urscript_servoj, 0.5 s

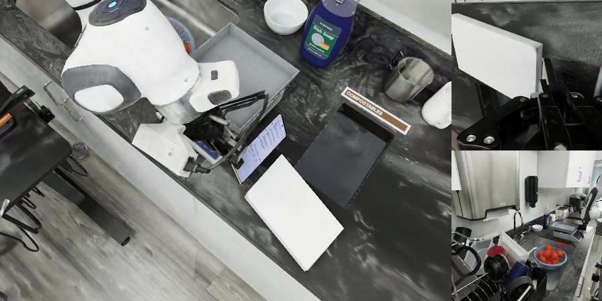R joints -40 38 -19 -119 0 185 -52, 355 -605 94, 14 -50 -85, 6 86 -50, 12. Camera 135 -717 672, 35 22 -91, 63 -78 6
servoj([-0.6942, 0.6564, -0.3278, -2.0781, 0.0023, 3.2239, -0.9154])
rq_move(220)

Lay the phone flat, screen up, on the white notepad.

servoj([-0.5512, 0.8994, -0.5620, -1.9841, 0.0540, 3.5284, -0.8709])
rq_move(255)
